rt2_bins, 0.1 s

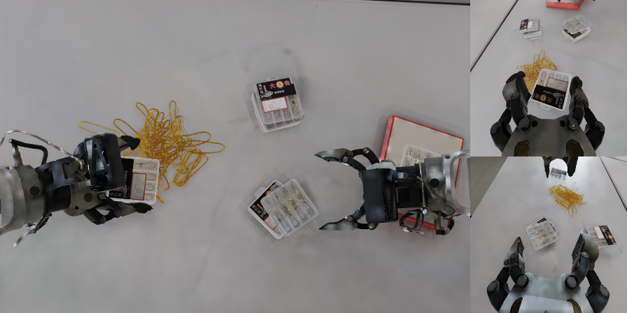R 318 -45 79, 3 91 -41, 99 3 16, 101. L 348 215 66, 26 -87 -42, -97 -21 -16, 82. Camera 152 200 883, 26 -15 -95, -4 -99 14

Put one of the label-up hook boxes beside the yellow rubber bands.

0 127 131 127 128 128 131 38 130 138 125 128 128 137 129
